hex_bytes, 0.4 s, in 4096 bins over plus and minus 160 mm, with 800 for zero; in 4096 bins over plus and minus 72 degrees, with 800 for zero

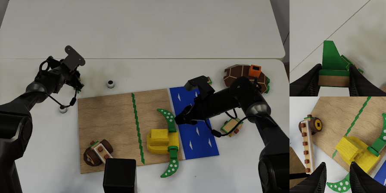R 109 885 549, -66 74 11, 64 47 61, 25. L -251 948 783, 10 66 74, 74 46 -50, 31. Camera 1082, 0 82 58, 100 0 0

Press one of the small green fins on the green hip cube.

86D7988DD8608187CCBF890599468F7FF8CC8F9FFF
